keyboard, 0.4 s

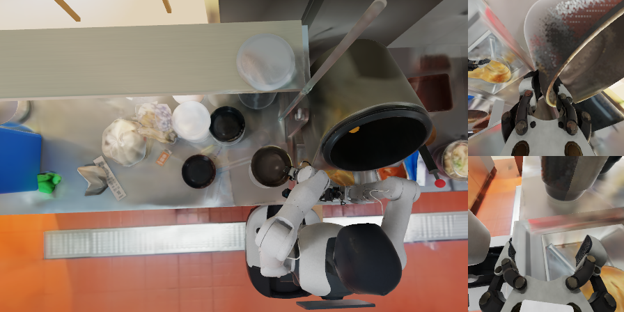R 451 1506 -93, -94 33 9, 10 0 100, 121. L 265 1275 8, -23 96 13, -87 -27 41, 21. Camera 1579, 0 100 7, 100 0 0

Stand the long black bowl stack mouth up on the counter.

L> a11 w38 e7 x21
